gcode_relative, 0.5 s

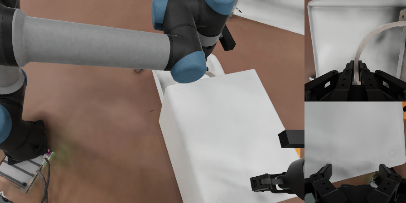R 141 -239 322, -3 -2 -100, 39 -92 1, 85. L 452 43 203, -2 4 -100, -79 -62 -1, 8. Camera -1 -1 832, 39 18 -90, 41 -91 0

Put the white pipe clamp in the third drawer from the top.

T2 G91 G1 X-1.2 Y0.6 Z-20.0 A0.0 B0.0 C0.0 S0.0
